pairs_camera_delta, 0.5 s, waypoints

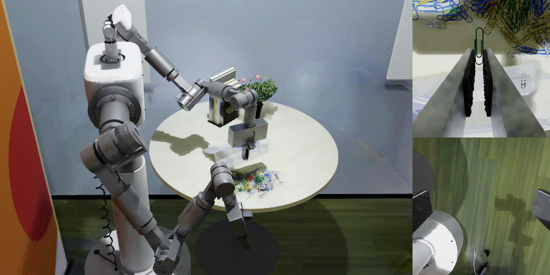R 128 346 1642, 28 77 58, 15 56 -81, 94. L 171 82 2051, -3 78 62, -91 24 -35, 6. Camera 1297, 0 -83 -56

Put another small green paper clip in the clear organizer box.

R: position x=-2 y=+1 z=+0 rotation rx=+0.0 ry=+0.0 rz=-0.1 | L: position x=-76 y=-56 z=-18 rotation rx=+7.9 ry=-12.0 rz=-2.6 grip=-5
